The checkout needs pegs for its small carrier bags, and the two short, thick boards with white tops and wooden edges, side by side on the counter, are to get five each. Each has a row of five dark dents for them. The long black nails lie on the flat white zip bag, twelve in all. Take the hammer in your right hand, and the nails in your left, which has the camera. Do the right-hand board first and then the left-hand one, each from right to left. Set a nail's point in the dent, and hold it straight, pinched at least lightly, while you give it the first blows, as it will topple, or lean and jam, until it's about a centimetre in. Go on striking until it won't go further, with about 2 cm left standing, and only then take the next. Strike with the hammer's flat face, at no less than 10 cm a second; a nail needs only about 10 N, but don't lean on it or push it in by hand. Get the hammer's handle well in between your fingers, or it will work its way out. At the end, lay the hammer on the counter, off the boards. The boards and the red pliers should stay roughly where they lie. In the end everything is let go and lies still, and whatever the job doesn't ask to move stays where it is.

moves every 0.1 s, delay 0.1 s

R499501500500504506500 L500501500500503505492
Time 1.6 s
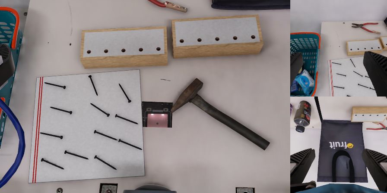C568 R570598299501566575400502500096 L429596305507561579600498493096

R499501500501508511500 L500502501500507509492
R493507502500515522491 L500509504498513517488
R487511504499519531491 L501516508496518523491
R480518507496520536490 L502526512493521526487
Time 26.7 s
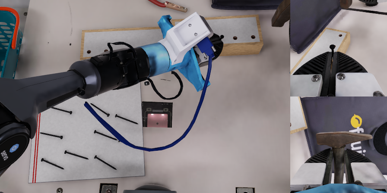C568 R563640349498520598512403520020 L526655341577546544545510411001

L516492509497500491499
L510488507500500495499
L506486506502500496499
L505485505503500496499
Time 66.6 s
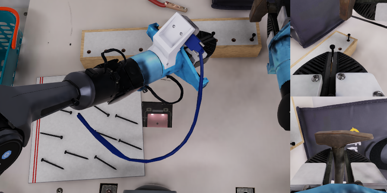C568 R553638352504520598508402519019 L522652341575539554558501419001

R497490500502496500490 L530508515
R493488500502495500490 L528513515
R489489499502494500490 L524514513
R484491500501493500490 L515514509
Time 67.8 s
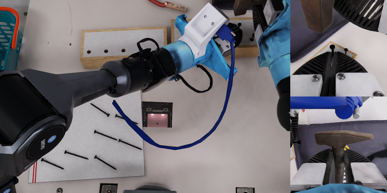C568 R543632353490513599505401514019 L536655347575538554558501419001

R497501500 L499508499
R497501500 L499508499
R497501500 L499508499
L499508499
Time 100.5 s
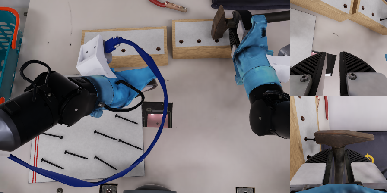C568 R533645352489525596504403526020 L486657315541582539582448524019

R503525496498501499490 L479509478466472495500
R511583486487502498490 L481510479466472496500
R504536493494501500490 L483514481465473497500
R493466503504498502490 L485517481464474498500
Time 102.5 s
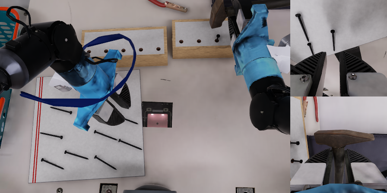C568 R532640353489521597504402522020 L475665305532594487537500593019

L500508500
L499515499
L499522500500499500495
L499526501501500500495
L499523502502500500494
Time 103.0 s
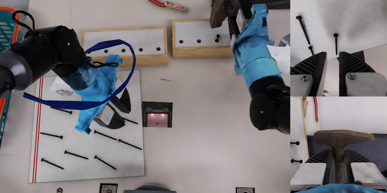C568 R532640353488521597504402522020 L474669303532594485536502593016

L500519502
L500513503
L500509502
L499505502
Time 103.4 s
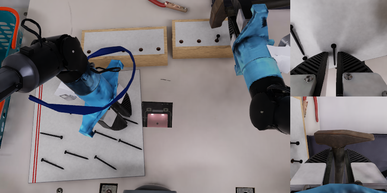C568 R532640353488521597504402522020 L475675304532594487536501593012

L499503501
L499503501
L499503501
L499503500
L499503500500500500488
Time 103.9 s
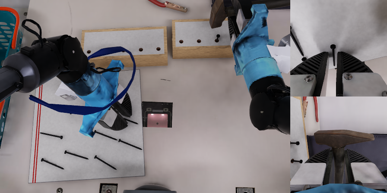C568 R532640353488521597504402522020 L475675304532594487536501593012

L499503499500500500488
L499503501
L498502501
L498502501
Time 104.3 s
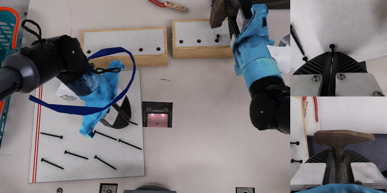C568 R532640353488521597504402522020 L475675304533593486536501593001

L498502501
L498502501
L498502501
L499491502506502500499
L500481503511503498499
L503471507522511498499
L507464511531518499499
L511465514536524500499
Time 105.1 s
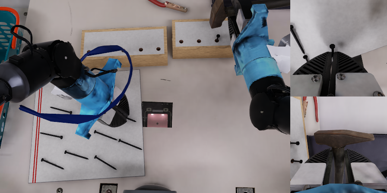C568 R532640353488521597504402522020 L474670305534594497541488591001

L512467517538526501499
L514470518538527503499
L515471519538528504499
L517472521538528506499
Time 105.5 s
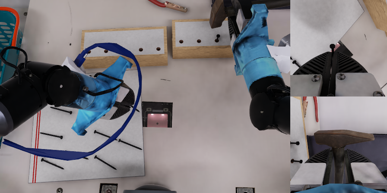C568 R532640353488521597504402522020 L478662310537590524563457564001

L517473522538528507499
L519473523538528508499
L520474524538528508499
L522475525538528509499
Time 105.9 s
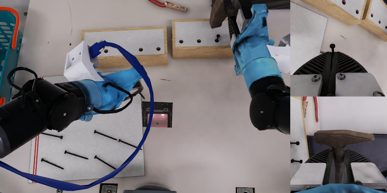C568 R532640353488521597504402522020 L482657316541579546581445521001

L524475525538528510499
L526478526538527512499
L527482526537527513499
L528485527537526514499
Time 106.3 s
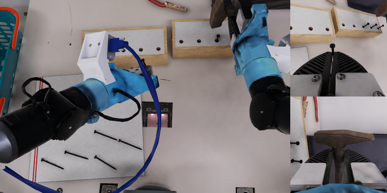C568 R532640353488521597504402522020 L489653325550562560586456475001

L529487527537526514499
L528490527534524512499
L526493526532523511499
L523497521523517507499
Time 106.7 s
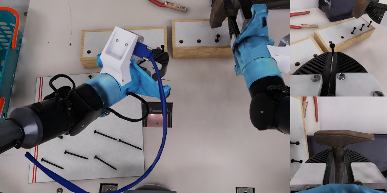C568 R532640353488521597504402522020 L497653333560547565578485439001

L520497518515511504499
L514493513509506501499
L509490509505503499499
L506488506504501498499
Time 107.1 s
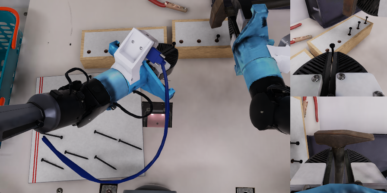C568 R532640353488521597504402522020 L501656337565543563570499428001

L506488505503501498499
L505488505503500498499
L505488505503500498499
L504490503
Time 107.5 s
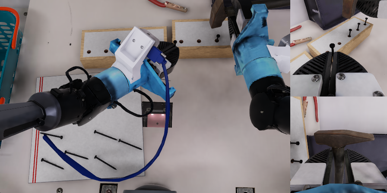C568 R532640353488521597504402522020 L502655338566542563569500428001

L502493502
L501496501
L501497501
L501497500
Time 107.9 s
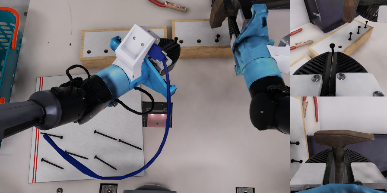C568 R532640353488521597504402522020 L502653339566540564569500428001

L501498500
hold
hold
R500497500 L507499503
R499493500 L513500507
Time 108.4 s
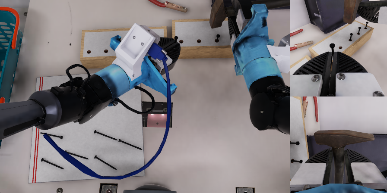C568 R532640353488521597504402522020 L503653339566540564569500428001

R497487500502498499490 L522503514
R495481500503498499490 L528509518
R490480500503497499490 L526515517
R484480500504496498490 L523517515
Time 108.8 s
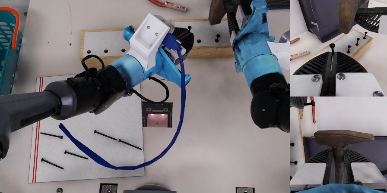C568 R531636353487520597502402520020 L511651344567537564569501428001

R479486499503496498490 L514518509
R475491499503496498490 L508517505498500501499
R478495499502497499490 L503515501
R483499500 L502512500
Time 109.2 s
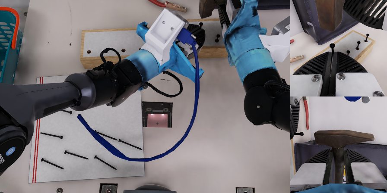C568 R525631354482516597499401516020 L516654347567538564569500428001

R491501500 L501507500
R497501500 L501505499
L501505499
L501505499
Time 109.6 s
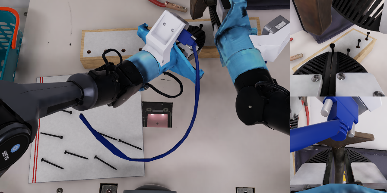C568 R521631354481516597498401516020 L516656347567538564569500428001

L500505500
L500503500
hold
hold
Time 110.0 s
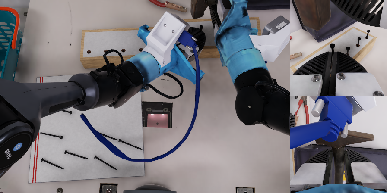C568 R522631354482516597499401516020 L516657347567539564569500428001

hold
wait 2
R499501500 L499502500
L499503500
L499505500
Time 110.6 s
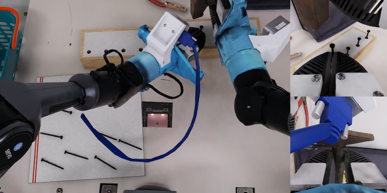C568 R521631354482515597499401515020 L516657347567539564569500428001

L499506500
L498505500
L498504500
R508544495493502498490 L498503500
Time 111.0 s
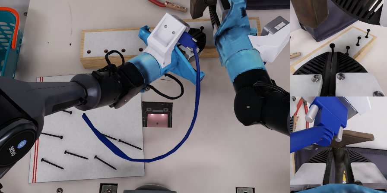C568 R521631354482515597499401515020 L516658347567538564569500428001

R517587489486504496490 L498503500
R507537494493501499490 L498502500
R493467500503497502490 L498502500
R490457501504495499490 L500498500
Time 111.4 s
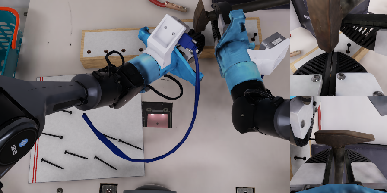C568 R523642353485520597499402520020 L516659347566539564569501428001

R494467502504497500490
R507531494495501498490 L499501500
R517591487485503496490 L499503500
R507542493492501498490 L499503500
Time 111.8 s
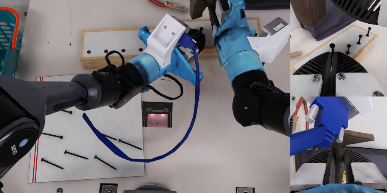C568 R522636354483516597498401516020 L516659347567538564569500427001

R493469501502497502490 L499504500
R491457503504496499490
R495467502504498500490
R509531495495502498490 L500501500
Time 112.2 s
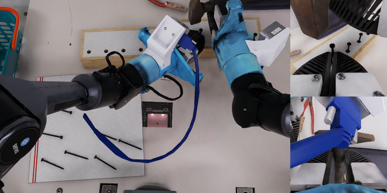C568 R521636354482518597499402518020 L516660347567539564569501428001

R519590487485504495490 L500503501
R509541493491501498490 L500503501
R494470500502497502490 L500502500
R491456502504496499490 L500498501
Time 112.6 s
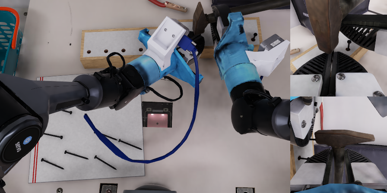C568 R523644353484521596499402521020 L516661347566540563569500428001

R494467503504498500490
R507531495495501498490 L500500501
R517591487485504496490 L500502501
R508542492491501499490 L500502501
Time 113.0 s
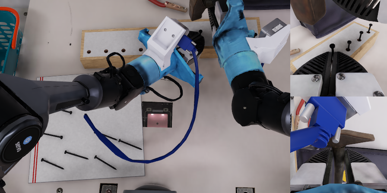C568 R522638354483517597498401517020 L516661347567539564569500428001

R494470500502497502490
R491456502504496499490 L501498501
R494466503504498500490
R500488500
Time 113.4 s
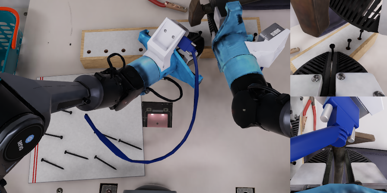C568 R521636354482517597498402517020 L516662347567539563569500428001

R501504498
R501507497497499500490
R501505497
R501504498
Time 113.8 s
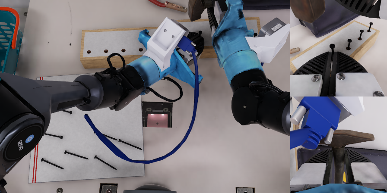C568 R521634354482517597498401517020 L516662347566539564569500428001

R501502498
hold
hold
hold
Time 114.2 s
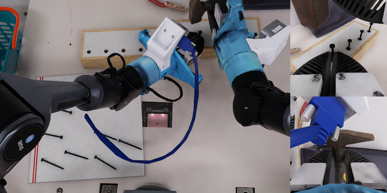C568 R521635354481518597498402518020 L516662347566539564569500428001

hold
hold
hold
L500500500500500500519
L500500500500500500519
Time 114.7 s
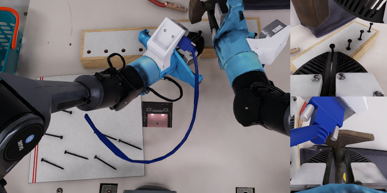C568 R521635354481518597498402518020 L516661347567539564569500428004

L500501500499500501513
L498505498
L498506498498500502500
L498506497
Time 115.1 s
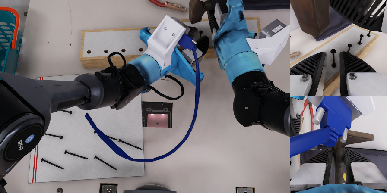C568 R521635354481518597498402518020 L517660348567537564569500428019

L498504498
R502498501500501502490 L488500490
R504497501500501503490 L479495482498499502500
R504497501500501503490 L460491473500499510500
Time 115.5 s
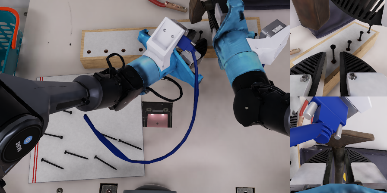C568 R521635354481518597499402518020 L515661346566539564569500428019

R502498501 L446487468502500517500
R507541495494502499490 L437490467504503526500
R513584488487503496490 L433494469505504530500
R505537495494501498490 L433499470504506534500
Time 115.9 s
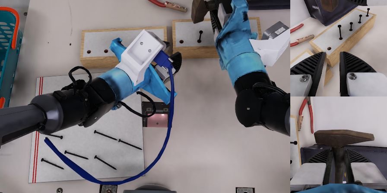C568 R523639353483519597501402520020 L498656336559549564567514427019

R493471504503498501490 L434502471504507536500
R490453507507497500490 L434505472502508537500
R493464507507499500490 L435506473500508537500
R505527498497502498490 L437508474497509537500
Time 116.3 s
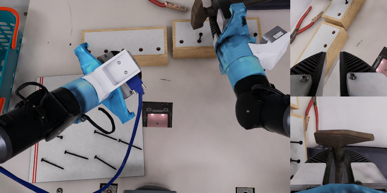C568 R522638353481519596501402520020 L478654327542566563549542423019

R514584490487504496490 L439509475494510537500
R506538496493502499490 L443510476490510536500
R494472504503499501490 L445507479488510535500
R490454507507497500490 L450507482484511534500
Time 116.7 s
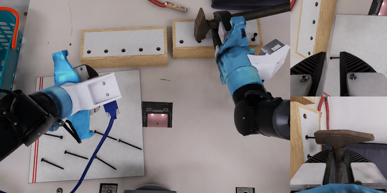C568 R524648352484525595501403526020 L459657319519582554519551416019

R493464507506499500490 L453508483481512534500
R505530497496502498490 L459511485477512532500
R514589488486503495490 L462515485474512531500
R506543495492502498490 L469516488474511527500
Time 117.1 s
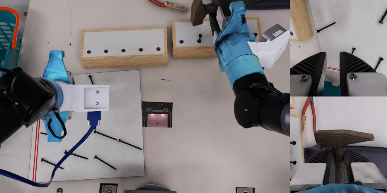C568 R523642354483520596500402521020 L445659314493593535490535407019

R494473503502499501490 L475516490474510524500
R491458505505497499490 L483513494480507518500
R494468506506499500490 L488510496485505514500
R498487503 L491506497491503509500
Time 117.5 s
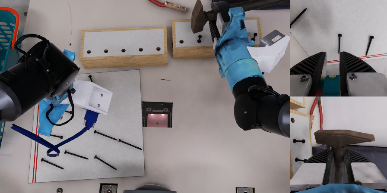C568 R523642353482521596501402522020 L440664312473595514475507404019

L493503498495502505500
L495501498497501503500
L496501498498501502500
L496501498
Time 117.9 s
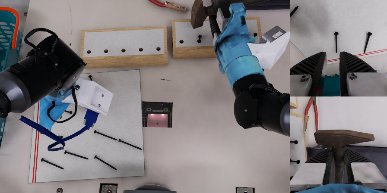C568 R523640354482520596501402521020 L439665312469595511473502404019

L496501498
L496501499
L497501499
L498500500
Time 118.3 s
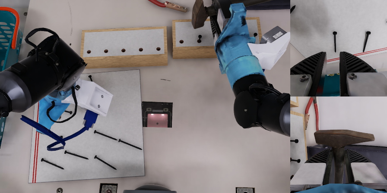C568 R523640354483520596501402521020 L438665312468594510472501404019

hold
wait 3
L500507500
L500514500
L500521500500500500495
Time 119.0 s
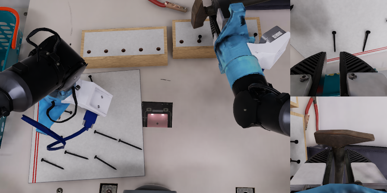C568 R523640354483520596501402521020 L438666312467594509472500404019

L500526500500500500495
L500524500501499500494
L500520500
L501514500
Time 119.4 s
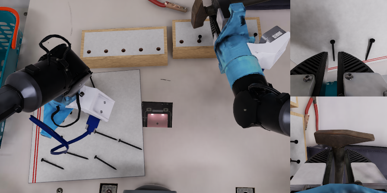C568 R523640354483520596501402521020 L438673312466594509471499404013

L501509500
L501506500
L501504499
L501504499
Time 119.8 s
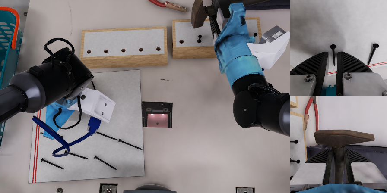C568 R523640354483520596501402521020 L438675312466594509471499404012

L501503499
L500503499
L500503499500500499488
L500503499500500499488
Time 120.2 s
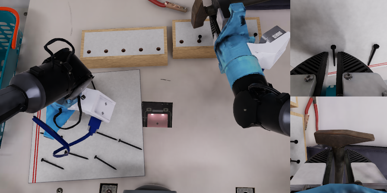C568 R523640354483520596501402521020 L438675312467594510471500404008

L500502496
L499502495
L499502495
L499502495
L499502495
L499502495
L501492497504499497499
L503482498508499494499
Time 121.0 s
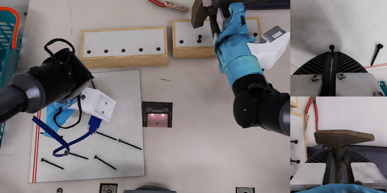C568 R523640354483520596501402521020 L438675313467594512471502404001

L510472503519497487499
L517464510528496480499
L525464515533494474499
L531464519534493471499
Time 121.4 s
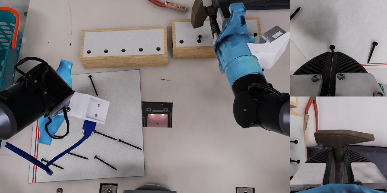C568 R523640354483520596501402521020 L440667312480594528477524406001

L536466523531492468499
L540467525528492465499
L545468527524492462499
L547469527520492460499
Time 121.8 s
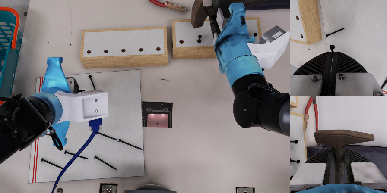C568 R523640354483520596501402521020 L450659318507583556500556417001

L549471528514492458499
L550472529510492457499
L550476530504493456499
L550480529499494455499
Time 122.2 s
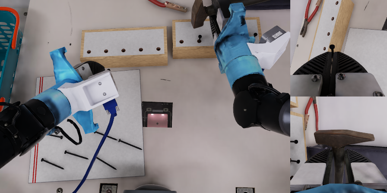C568 R523640354483520596501402521020 L466653326535565568534559427001

L550485527493496455499
L551486527490499456499
L546487527489500460499
L542489526488501463499
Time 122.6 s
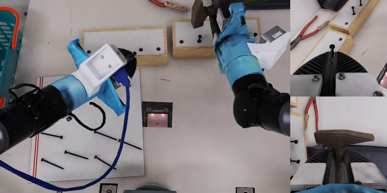C568 R523640354483520596501402521020 L481653333557551564559528424001

L532493521491501474499
L524496517494502483499
L514494512499501491499
L508491509501500495499
